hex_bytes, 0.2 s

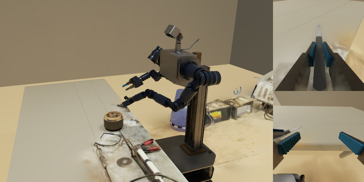R -107 769 2198, -86 39 -31, -35 -2 94, 92. L -134 847 1969, -74 53 42, 50 0 87, 16. Camera 866, 0 34 94, 100 0 0

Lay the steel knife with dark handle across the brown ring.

80080080080080080000F8417DB7BA7FD8047FAFFF
